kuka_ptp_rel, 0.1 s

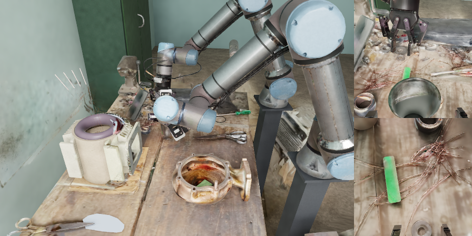R joints 76 -64 110 -138 -72 96, 599 -181 30, 10 28 -95, 94 -33 0, 47. L joints 79 -63 111 -151 -140 -106, 568 71 121, 0 -77 -64, -100 0 0, 86. Camera 555 996 713, -2 -84 -53, -100 3 0

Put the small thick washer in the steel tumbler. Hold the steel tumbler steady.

R: PTP_REL {A1 0.11, A2 0.19, A3 -0.02, A4 -0.24, A5 -0.12, A6 0.10}
R: GRIP(36.5)
L: PTP_REL {A1 -0.64, A2 1.24, A3 0.13, A4 -2.08, A5 0.19, A6 -0.94}
L: GRIP(87.6)
